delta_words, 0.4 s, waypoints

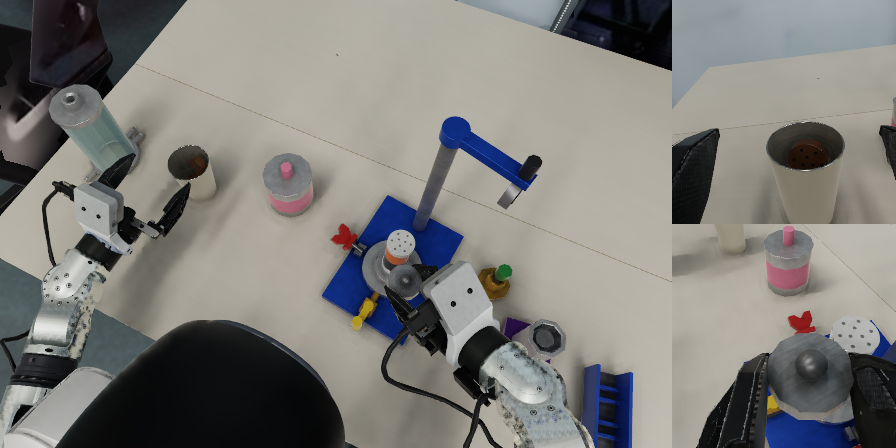R 78 534 163, -54 43 72, 80 0 60, 38. L -239 577 324, 47 -1 88, 88 8 -47, 83. Camera 697, 0 92 40, 100 0 0

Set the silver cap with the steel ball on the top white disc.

R right 4 down 3 away 29 ccw 1 close 7 L left 55 down 9 away 17 tipaway 2 ccw 12 tipright 2 open 1
